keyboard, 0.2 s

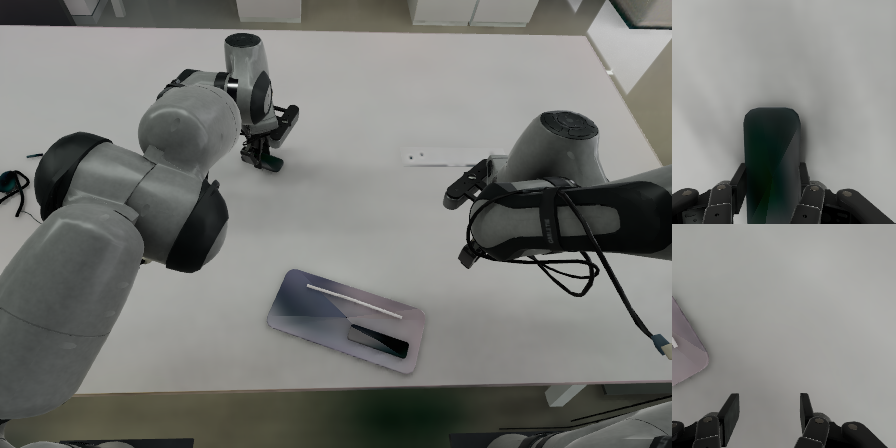R 306 703 387, -1 100 1, 74 0 67, 55. L -165 834 740, 0 100 0, -38 0 -93, 45. Camera 846, 3 84 54, 100 -4 0

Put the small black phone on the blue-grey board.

R> d40 r16 w31 e6 L> x41
